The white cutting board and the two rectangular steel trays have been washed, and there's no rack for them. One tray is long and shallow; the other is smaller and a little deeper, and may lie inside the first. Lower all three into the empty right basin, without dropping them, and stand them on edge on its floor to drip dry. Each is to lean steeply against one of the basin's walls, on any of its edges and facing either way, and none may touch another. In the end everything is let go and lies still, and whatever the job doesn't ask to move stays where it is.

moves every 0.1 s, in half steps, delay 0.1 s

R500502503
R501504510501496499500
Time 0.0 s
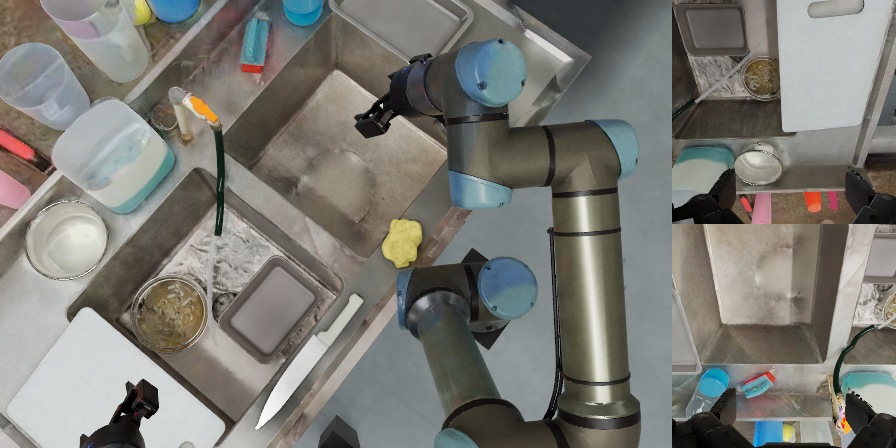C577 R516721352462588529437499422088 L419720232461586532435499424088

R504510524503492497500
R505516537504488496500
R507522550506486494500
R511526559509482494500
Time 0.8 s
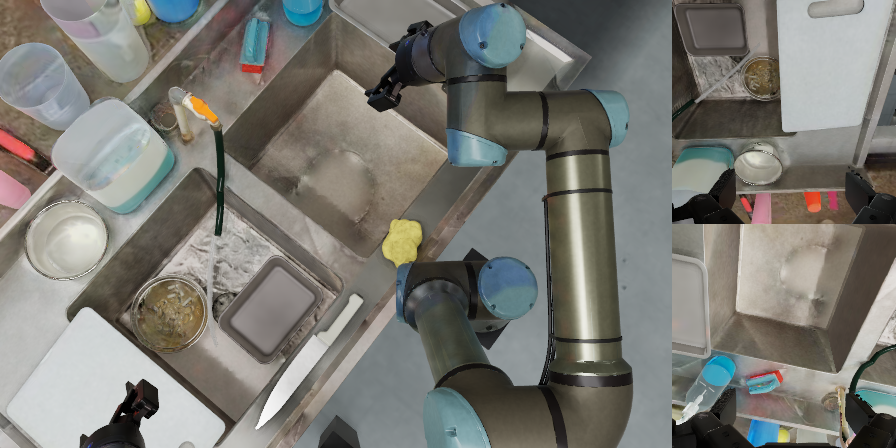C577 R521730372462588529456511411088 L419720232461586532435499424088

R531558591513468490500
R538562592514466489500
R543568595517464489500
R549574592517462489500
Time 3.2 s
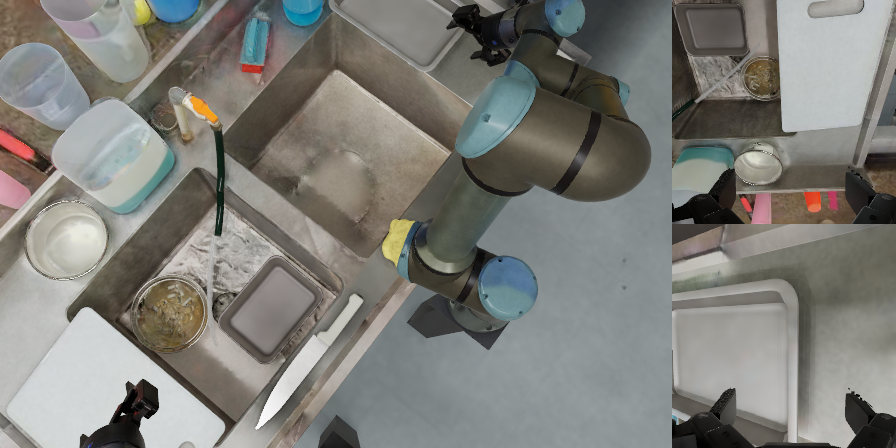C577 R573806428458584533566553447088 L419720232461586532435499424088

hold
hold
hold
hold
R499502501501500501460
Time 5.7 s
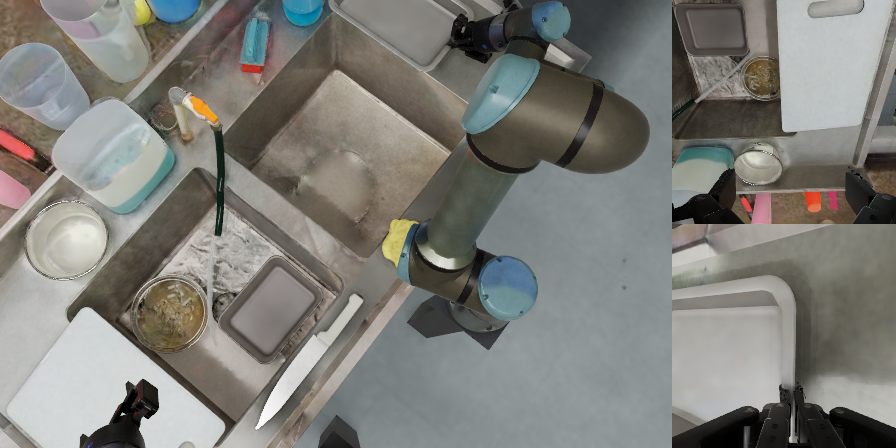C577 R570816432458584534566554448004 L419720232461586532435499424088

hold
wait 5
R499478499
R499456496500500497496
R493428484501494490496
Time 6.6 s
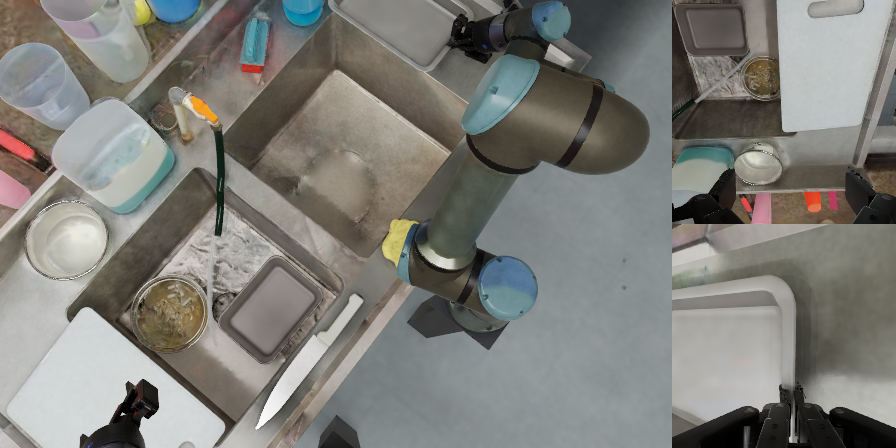C577 R570814432457584533566554448004 L419720232461586532435499424088

R487420476503490483496
R479418459504482473496
R475424449506480469496
R471426442507476465496
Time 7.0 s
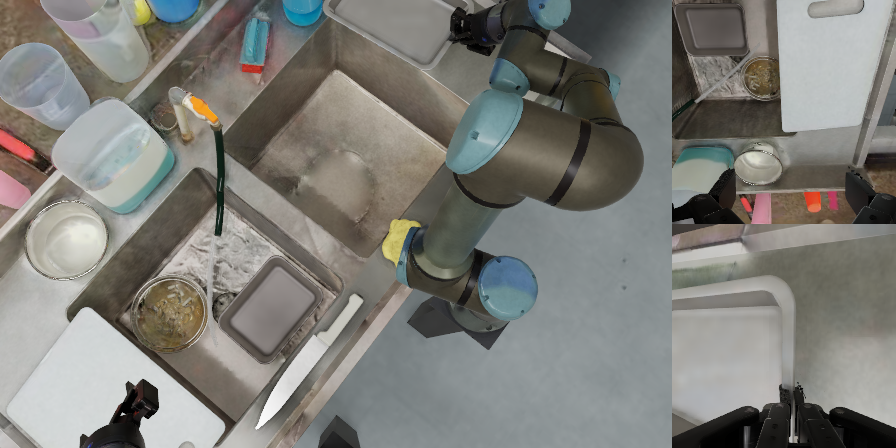C577 R567799425467589532578544455004 L419720232461586532435499424088

R472426443507476465496
R471426442507476465496
R471426442507476465496
R471426442507478465496
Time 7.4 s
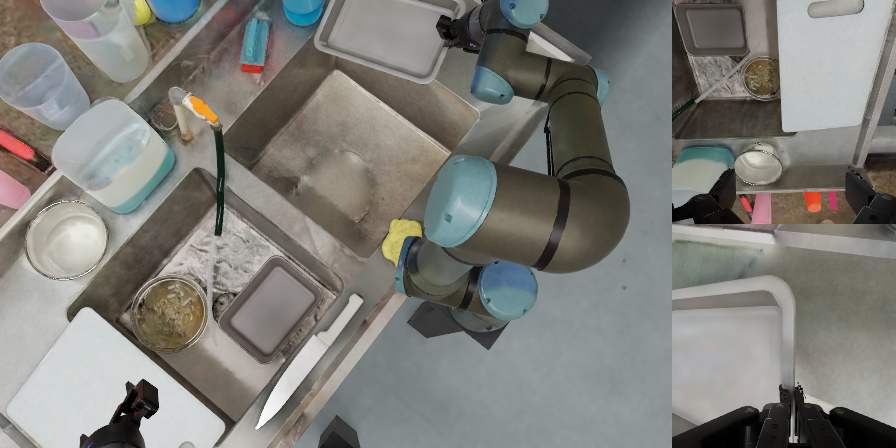C577 R561786415483593532591527470004 L419720232461586532435499424088

R471426442507478465496
R471426442506478466496
R471426442506476466496
R472426443506476466496
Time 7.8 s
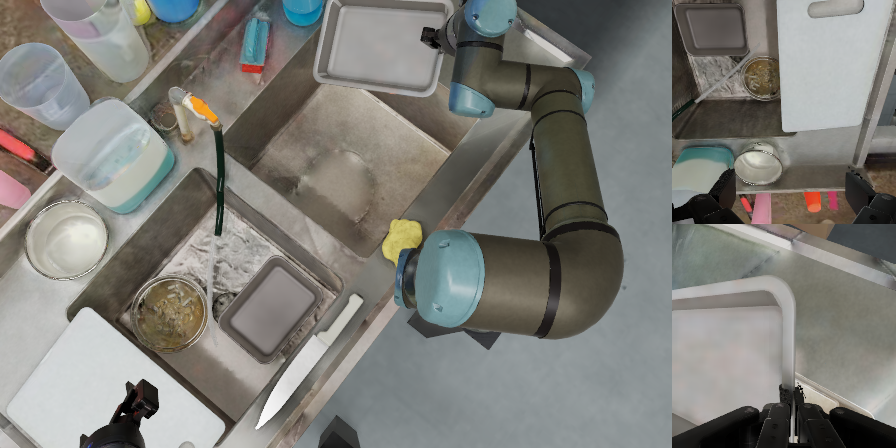C577 R556773404499594534599507485004 L419720232461586532435499424088

R473424445507476465496
R472424443507476465496
R472422443507476465496
R471422445507478465496
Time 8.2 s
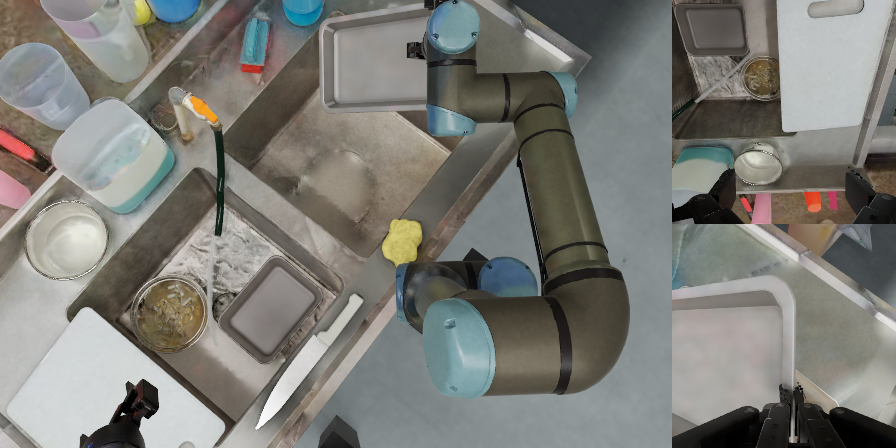C577 R551760393514591539599484500004 L419720232461586532435499424088

R472424446507478465496
R475436455506482472496
R482448462506484477496
R490470482503492489496
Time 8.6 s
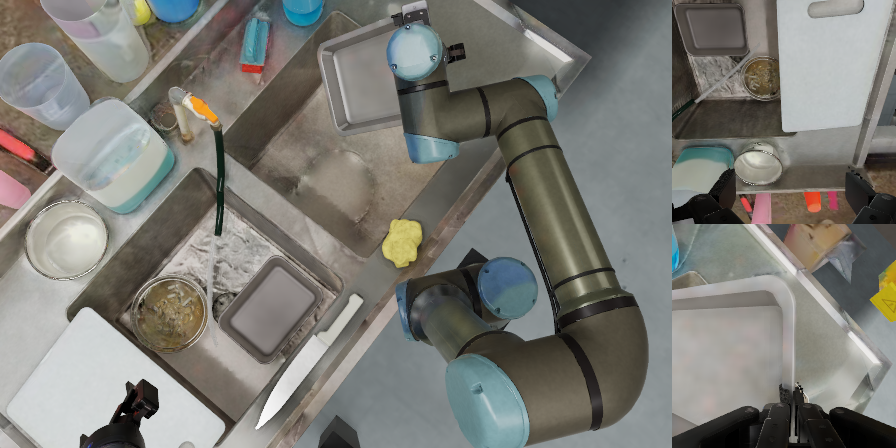C577 R546748384526586544593466511004 L419720232461586532435499424088

R497484492503496494496
R500494500
R500496500
hold
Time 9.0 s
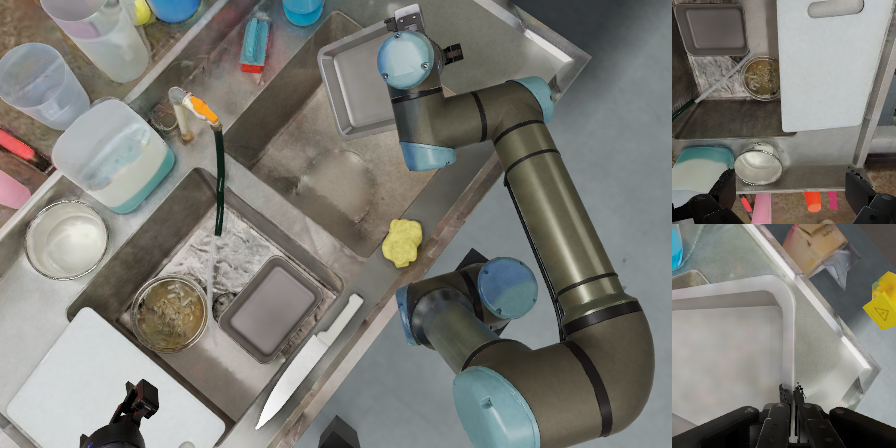C577 R546747383527585545592464512004 L419720232461586532435499424088

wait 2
R499502507500498497496
R494512528500494494496
R487530561499488487496
R480550590500484480496
R473572609500478475496
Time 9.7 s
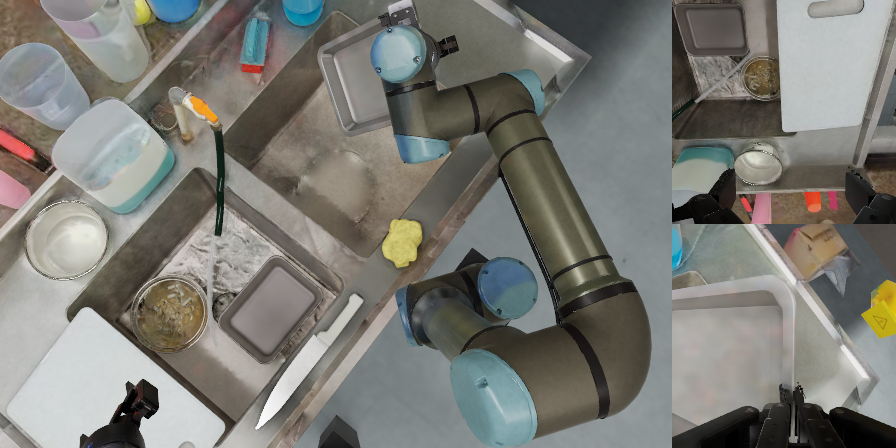C577 R545750390530583547590459517004 L419720232461586532435499424088

R465592619500476472496
R461612620499472467496
R457630613499472465496
R457644599497472463496
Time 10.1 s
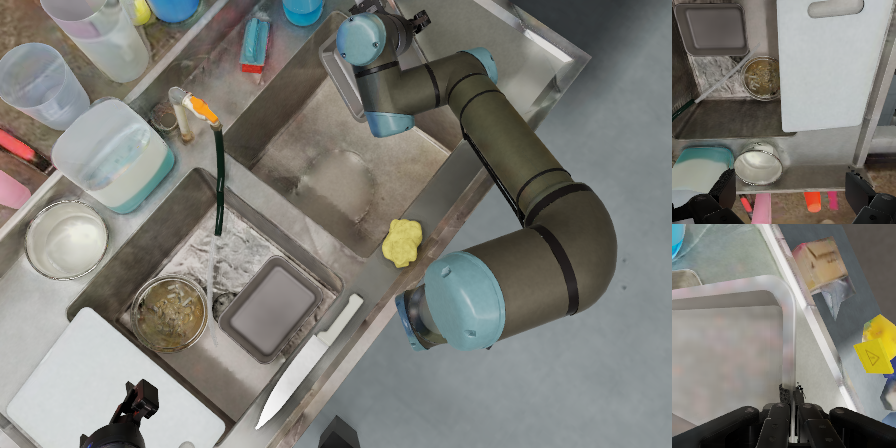C577 R537771414538576553574441532004 L419720232461586532435499424088

R460654582497474463496
R464658563496476465496
R470652541497478466496
R476638524496480470496
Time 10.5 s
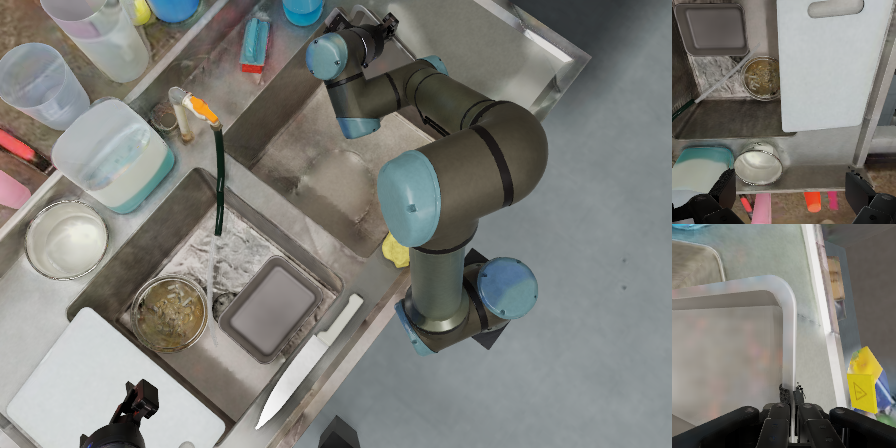C577 R531795426545568558556428542004 L419720232461586532435499424088

R483618511497484475496
R490590504497488480496
R494556500499494487496
R497524500499498496496
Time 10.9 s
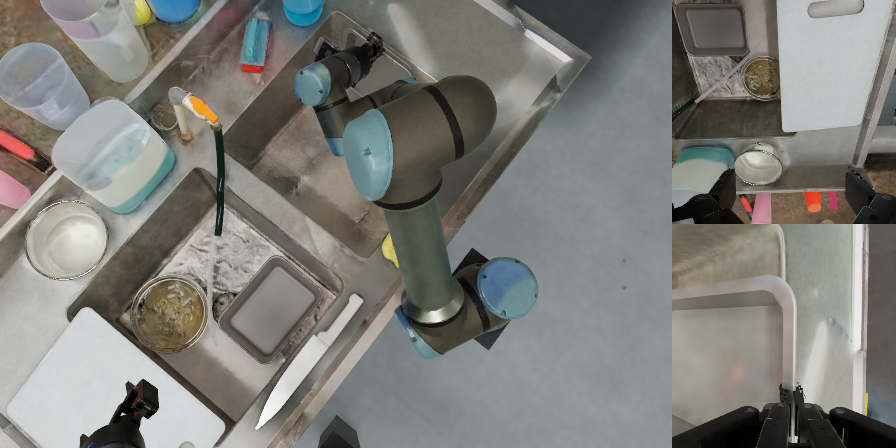C577 R528816428549562561539421548004 L419720232461586532435499424088

R497506500
hold
hold
hold
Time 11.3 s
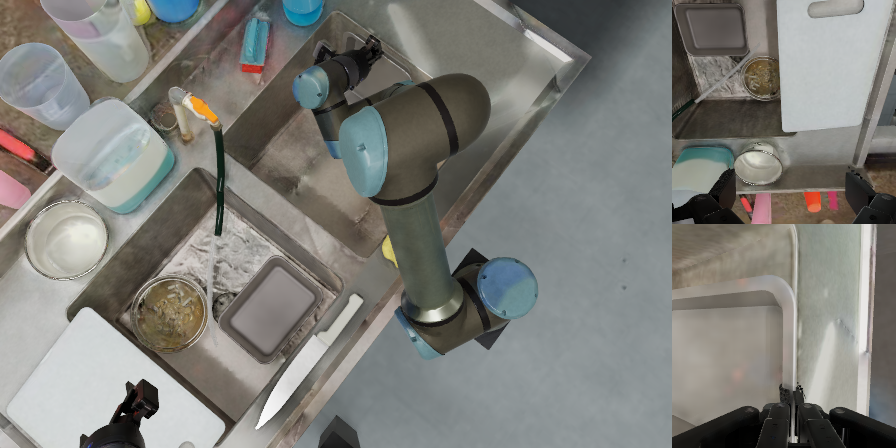C577 R528817428549562561539421548004 L419720232461586532435499424088

R500502500
R500504500
R500506500
R500508500
R500508500
R500508500
R500508500
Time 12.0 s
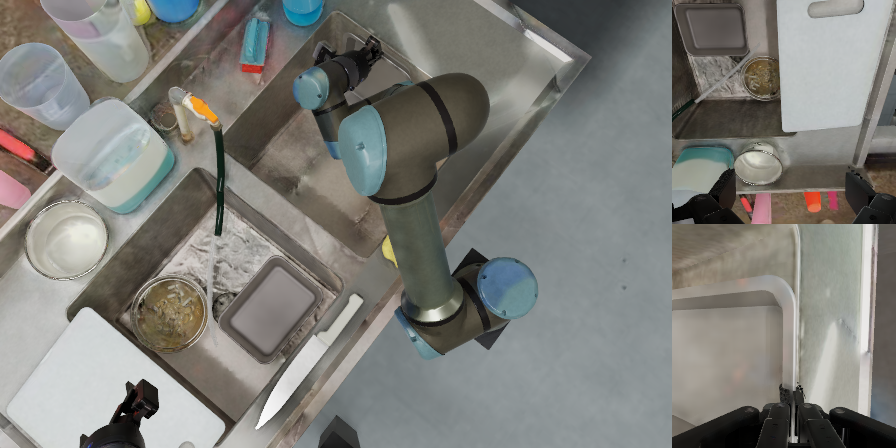C577 R528818428549562561539421548004 L419720232461586532435499424088

R500508500
R500508500
R500508500
R500508500
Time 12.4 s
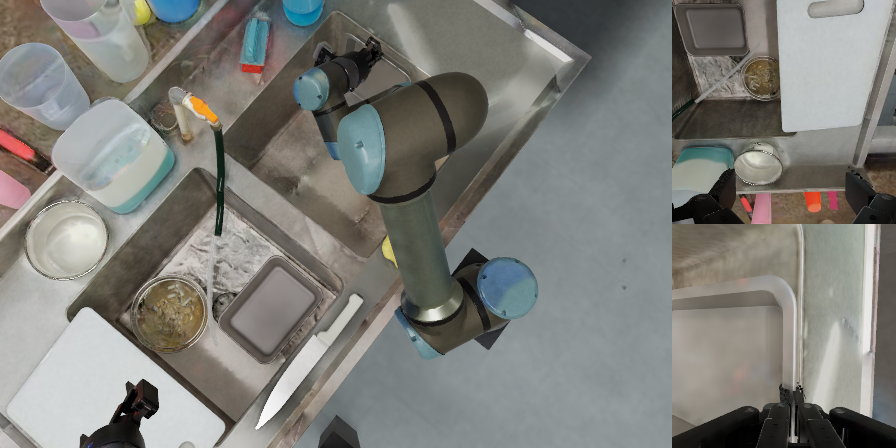C577 R528819428549562561539421548004 L419720232461586532435499424088

R500508500
R500508500
R500508500
R500506500
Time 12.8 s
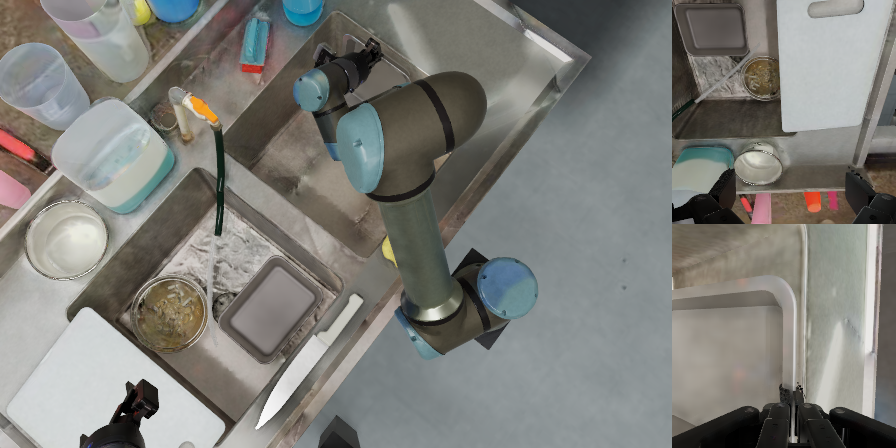C577 R528820428549562561539421548004 L419720232461586532435499424088

R500506500
R500506500
R500508500
R500510500
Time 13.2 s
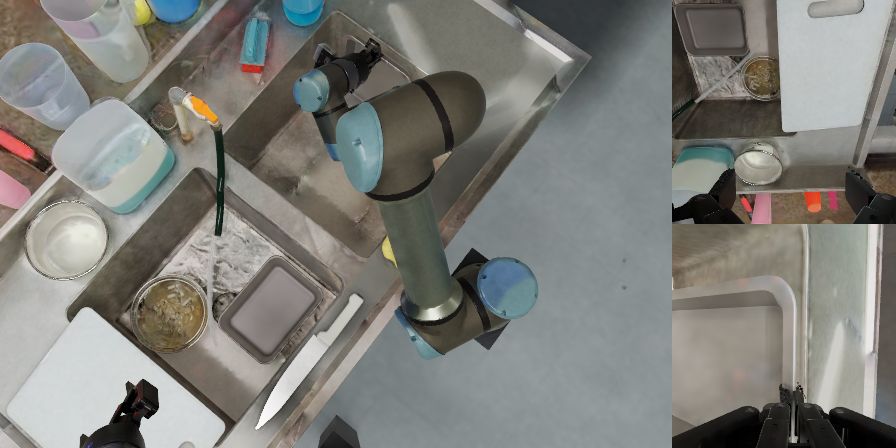C577 R528820429549562561539421548004 L419720232461586532435499424088

R500500500
hold
R500498500
hold
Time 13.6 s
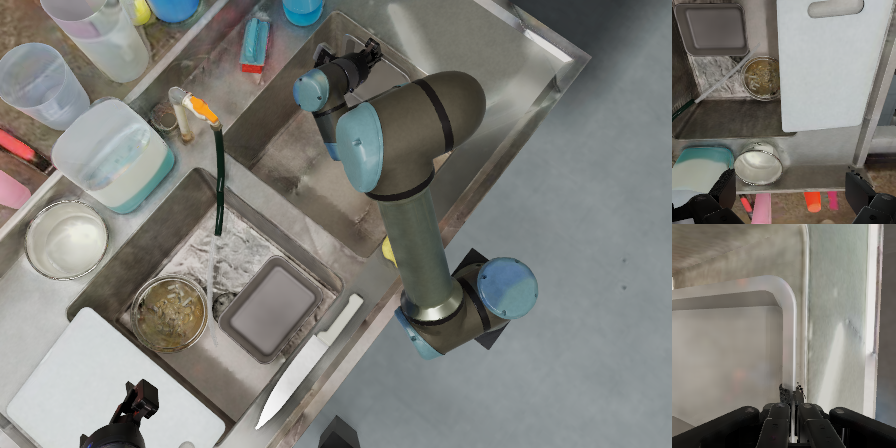C577 R528820429549562561539421548004 L419720232461586532435499424088

hold
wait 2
R500498500503500500527
R500498500503500500527
R500498497500500500527
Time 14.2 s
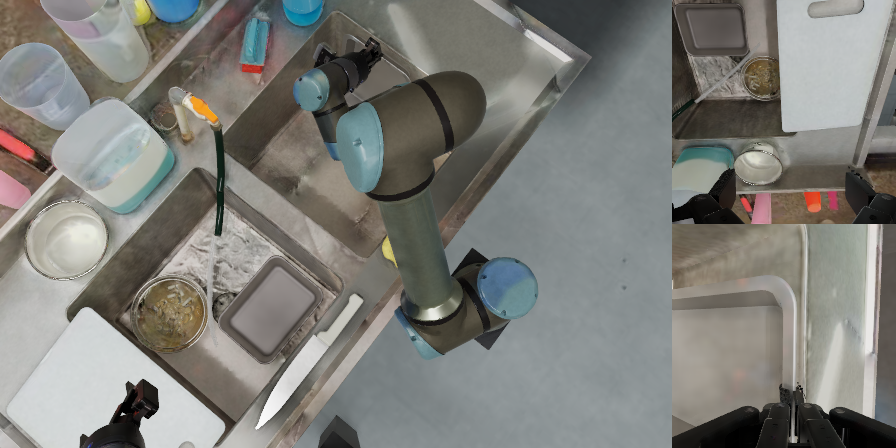C577 R528819429549561562539421547014 L419720232461586532435499424088

R500506494497500500516
R499500496
R497496497
R492486489
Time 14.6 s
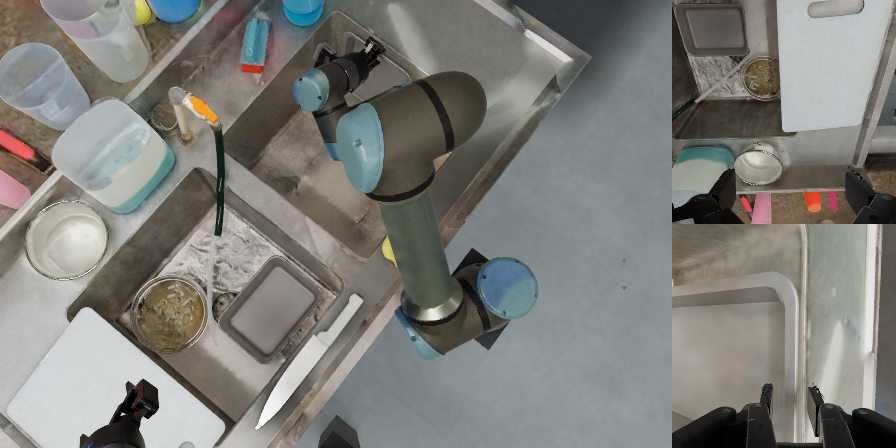C577 R528820428549562561539421548031 L419720232461586532435499424088

R486478483
R479464473
R475458469
R494452469499506504500
